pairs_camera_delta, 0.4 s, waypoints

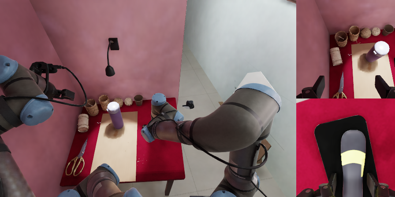R 60 208 1044, 3 68 74, -30 71 -64, 56. L -377 1 692, 1 23 97, 100 0 -1, 88. Camera 937, -3 -67 -74

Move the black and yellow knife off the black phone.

R: position x=-1 y=-4 z=-2 rotation rx=+0.5 ry=-0.3 rz=+0.4 grip=-56
